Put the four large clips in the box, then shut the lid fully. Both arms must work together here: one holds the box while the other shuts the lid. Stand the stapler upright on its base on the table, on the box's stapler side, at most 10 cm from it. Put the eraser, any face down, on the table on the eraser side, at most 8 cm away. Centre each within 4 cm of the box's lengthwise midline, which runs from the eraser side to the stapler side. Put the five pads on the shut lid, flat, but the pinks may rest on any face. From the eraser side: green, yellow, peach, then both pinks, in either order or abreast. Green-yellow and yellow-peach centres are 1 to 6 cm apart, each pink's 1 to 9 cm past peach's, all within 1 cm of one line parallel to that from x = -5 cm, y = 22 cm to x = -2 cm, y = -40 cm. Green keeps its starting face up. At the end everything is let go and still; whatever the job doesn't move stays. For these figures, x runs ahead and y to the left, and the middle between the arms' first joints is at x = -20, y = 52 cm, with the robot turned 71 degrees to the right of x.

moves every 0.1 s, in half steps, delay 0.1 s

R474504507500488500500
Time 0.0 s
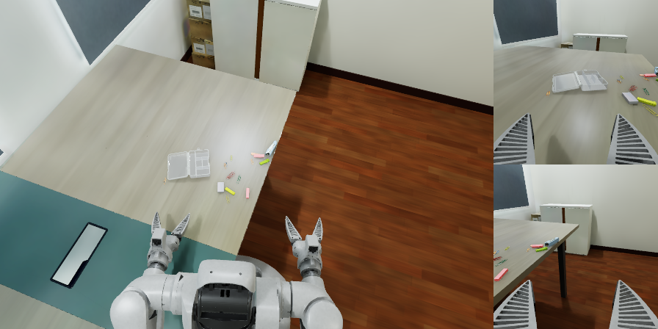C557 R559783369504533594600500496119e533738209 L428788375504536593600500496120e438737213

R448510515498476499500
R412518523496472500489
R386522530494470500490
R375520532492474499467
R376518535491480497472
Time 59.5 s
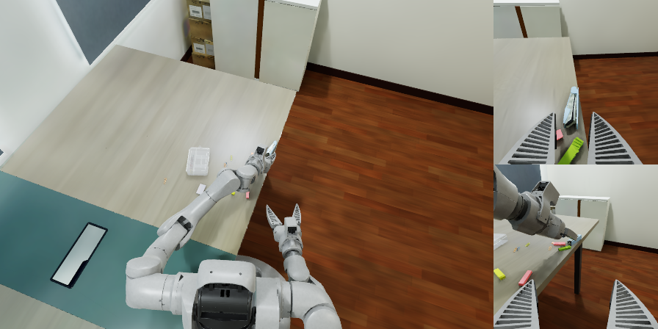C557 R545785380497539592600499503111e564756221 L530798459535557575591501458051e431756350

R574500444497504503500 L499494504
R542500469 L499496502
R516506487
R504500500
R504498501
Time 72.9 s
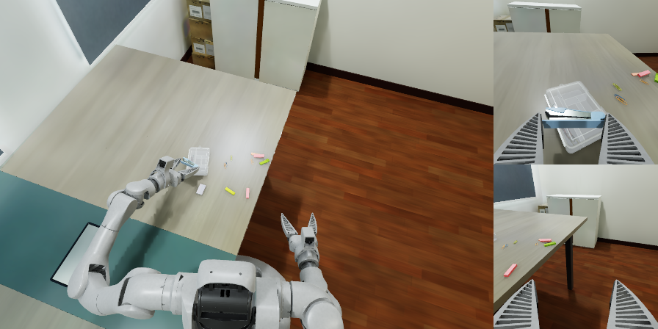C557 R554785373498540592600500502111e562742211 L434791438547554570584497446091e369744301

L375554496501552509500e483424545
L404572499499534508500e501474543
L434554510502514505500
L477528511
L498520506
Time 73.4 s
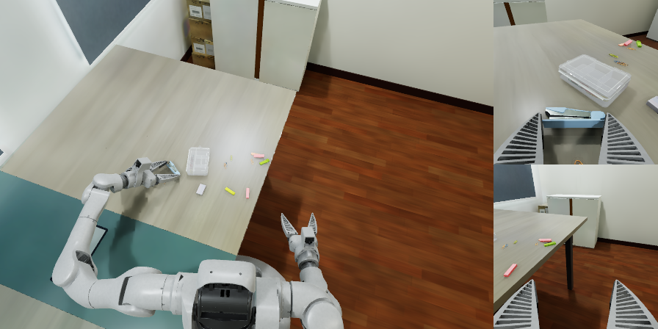C557 R554785373498540592600500502111e562742211 L416804438560556557569500427091e366733306

L503512499500500500522
L503506499500500500522
L501504498500500500512
hold
hold
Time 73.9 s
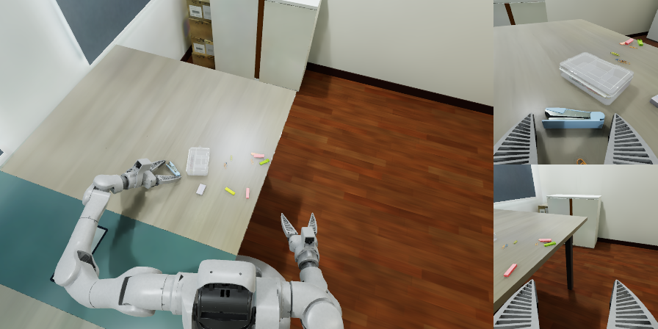C557 R554784373498540592600500502111e562742211 L416805438560556557569500427111e366734306

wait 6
L500488500
L500474500
L500476500489500511500
L501482498480500520500
L499474502474500529500
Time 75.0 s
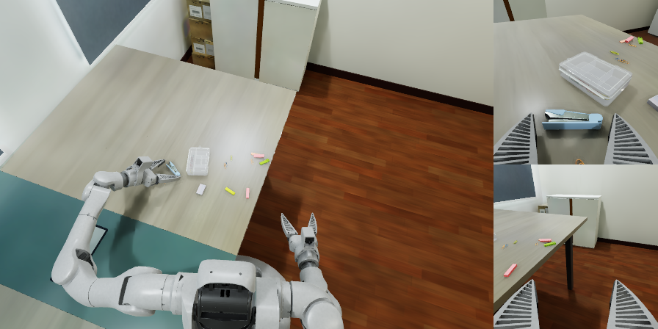C557 R554785373498540592600500502111e562742211 L417803437556564552569499427111e367730311

L495472507472500534500
L497462518473498533500
L503456527475498531500
L508460529475498531500
L508464529476498530500
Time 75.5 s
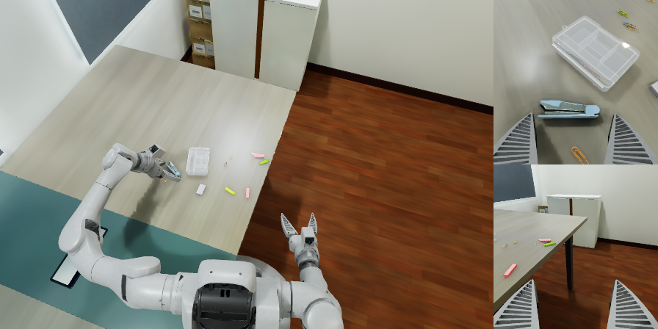C557 R554784373498540592600500502111e562742211 L415805435530591528569499427111e374718333

L511466528474498529500
L512474526474498529500
L514472526477498528500
L511480521478500526500e625416587
L511482523486500520500
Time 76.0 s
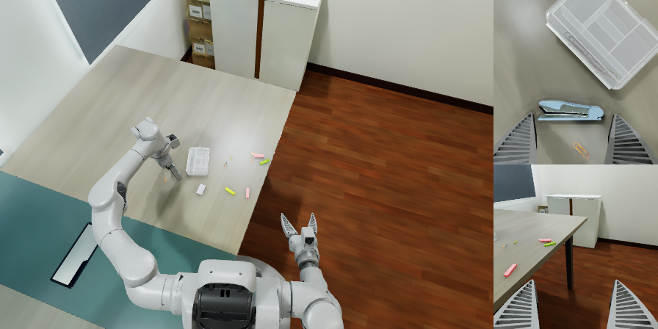C557 R554784373498540592600500502111e562742211 L415807435503600501569498428111e395705357

L514480526493500514500
L512500507494500504500
L510504508
L504508501500500500495
L503506497500500500495e506492502
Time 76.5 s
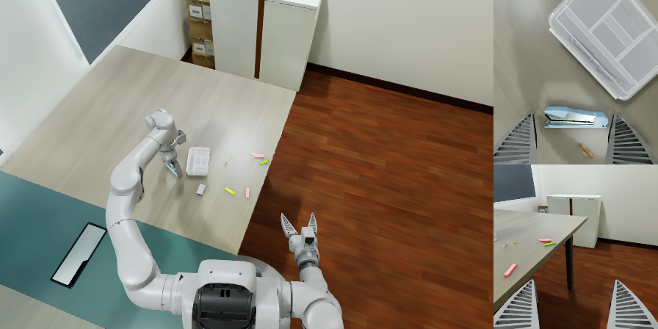C557 R554784373498540592600500502111e562742211 L416806439497600498569501428109e410698365

L503502497499498497493e502490501
L499492502501498498493
L500496500500500500493
L498498499500500500493
L499500497500500500493
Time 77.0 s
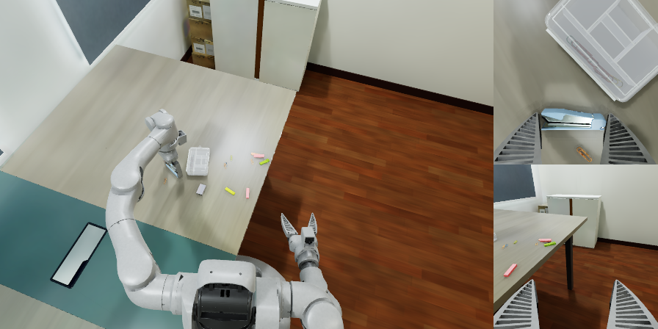C557 R554784373498540592600500502111e562742211 L417807438497600498569500428094e411697365

L499500497500500500493
L501500498500498500493
L501500498500498500495
L500500500500500500495
L502500501500500500507
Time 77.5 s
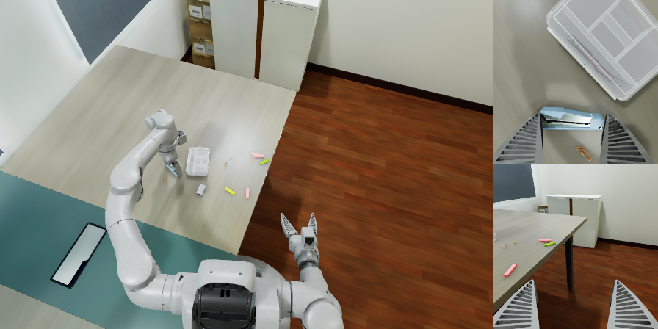C557 R554784373498540592600500502111e562742211 L416807438497600498570500428092e410697365

hold
hold
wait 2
L500486500
L500472500
L511448517507494494500
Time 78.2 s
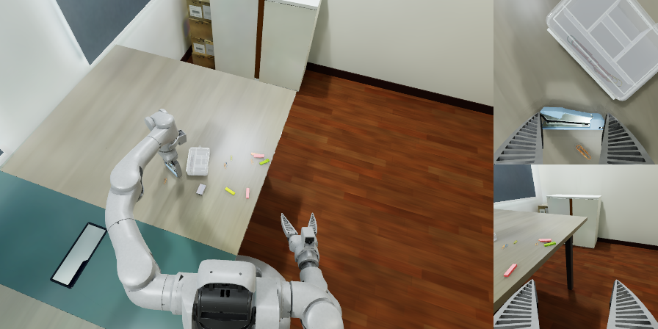C557 R554784373498540592600500502111e562742211 L417804438497600498569500428092e409696364

L517432534513488488500
L530440552522478481500e464472482
L536456563529472474500e447496476
L530468562532472478500
L524490551529472479500
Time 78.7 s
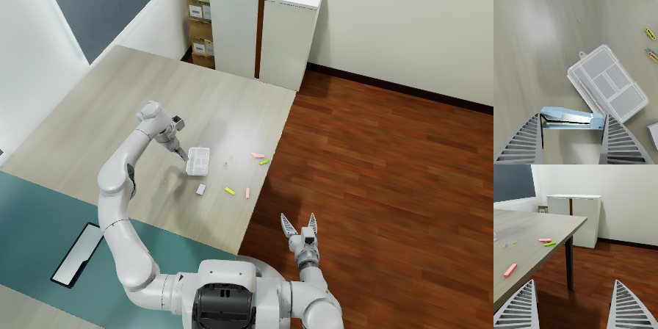C557 R554784373498540592600500502111e562742211 L426790452514597520581500442092e401693360

L525494554533470480500
L523498558537466480500e425578455
L525506558539464480500e430602448
L527508565546460481500e436612444
L529516566547458483500e448618444
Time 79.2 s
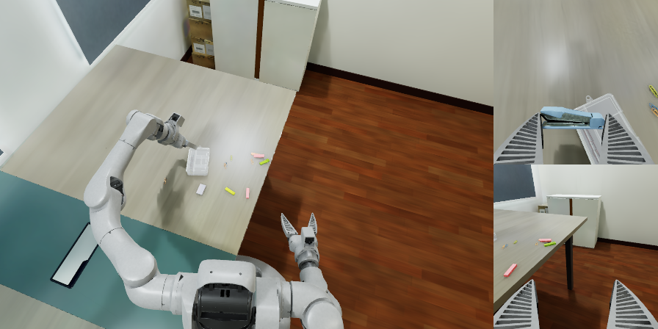C557 R554784373498540592600500502111e562742211 L435787466521585549591501460092e389707352

L528522564547458483500e466618449
L532540557544462486500e491616462
L538554546536470490500
L542556548534474494500
L543560546534476494500
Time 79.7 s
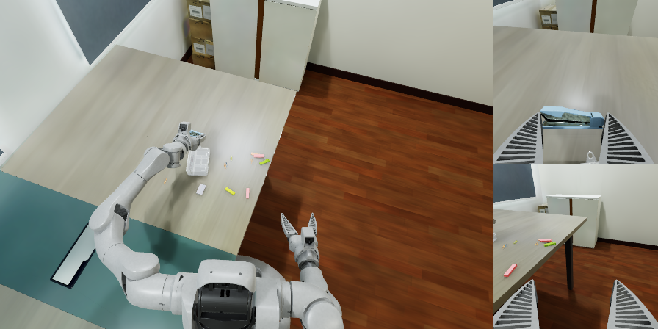C557 R554784373498540592600500502111e562742211 L442793483506557582600502491092e387730346

L535568526519486494500
L520562510508494496500
L506534507
L504518501
L499508502
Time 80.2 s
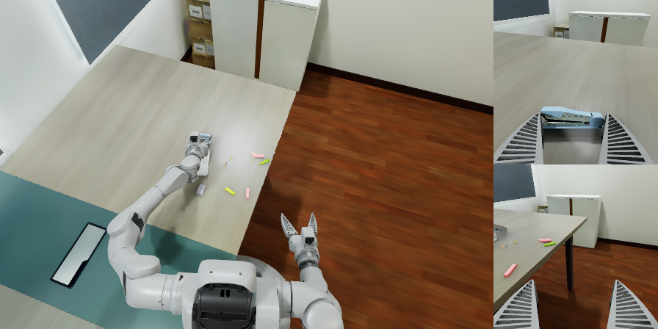C557 R554784373498540592600500502111e562742211 L447804487502549587600500498091e394742346

L497508501
L500506500502500501521
L500502500502500501521
L500502500499500502512
hold
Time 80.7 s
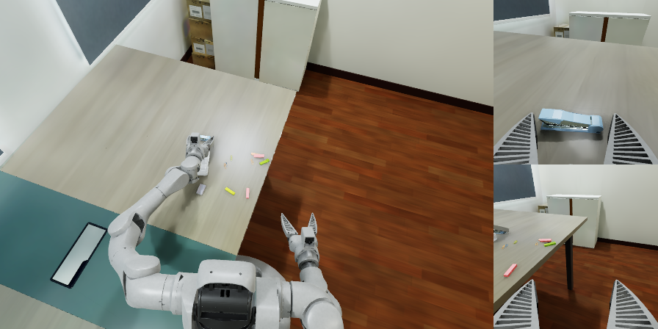C557 R554784373498540592600500502111e562742211 L447806487502549587600500498111e394742346

hold
hold
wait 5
L500486500
L500474500
L524450488
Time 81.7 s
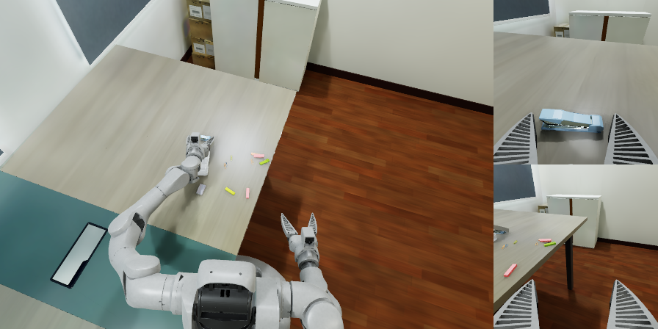C557 R554784373498540592600500502111e562742211 L447804487501549587600501498111e395742347

L548434475
L588450454501500498494
L617472439501500498494
L635498429500502496484e561564497
L636508427498502495487e574572491
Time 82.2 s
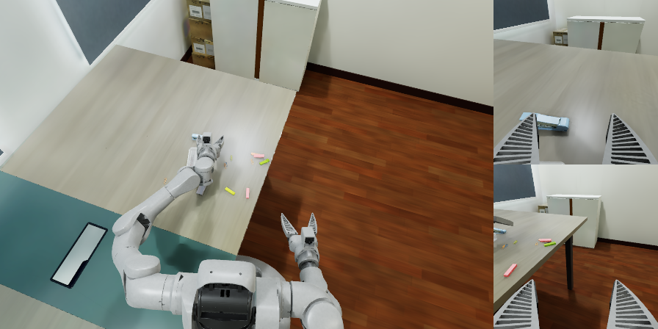C557 R554784373498540592600500502111e562742211 L466793476499548588600502500097e403748346

L636520423495502496482
L634516426497502497488
L649544408491502497484e656604426
L647532414493502495490e647570431
L639524419494502493500
